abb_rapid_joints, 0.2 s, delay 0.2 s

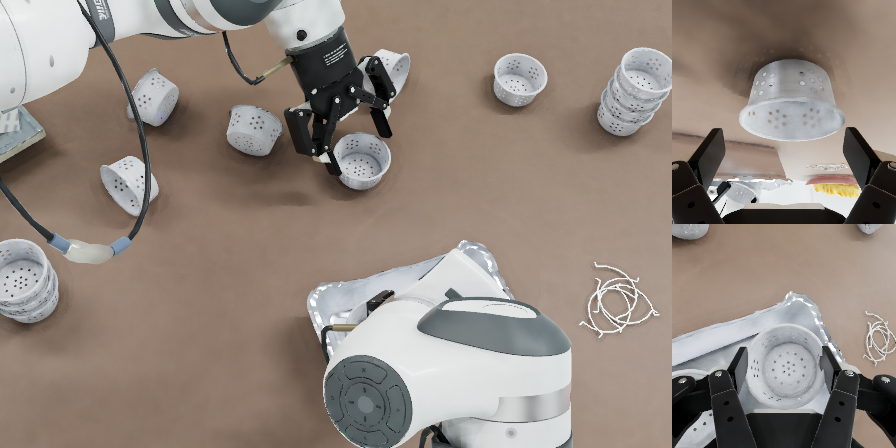R joints 5 -19 46 -155 -48 139 88, 359 -169 75, 59 -33 -73, -9 -93 35, 68. L joints -9 58 -43 -63 -2 103 -79, 554 -69 45, -46 -44 -77, 71 -70 -3, 88. Camera 2 -2 867, 48 -4 -88, 4 -100 7
T_ROB_R: MoveAbsJ [4.8,-18.8,45.6,-154.6,-48.4,138.9,87.6], vmax, fine, tool0;
T_ROB_R: g_MoveTo 67.5;
T_ROB_L: MoveAbsJ [-9.0,57.8,-43.0,-62.8,-2.4,103.2,-79.2], vmax, fine, tool0;
T_ROB_L: g_MoveTo 87.6;

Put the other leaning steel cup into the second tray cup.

T_ROB_R: MoveAbsJ [1.1,-16.9,48.0,-153.7,-49.0,140.1,108.1], vmax, fine, tool0;
T_ROB_R: g_MoveTo 27.1;
T_ROB_L: MoveAbsJ [-9.5,59.4,-43.0,-61.7,-2.0,103.8,-77.5], vmax, fine, tool0;
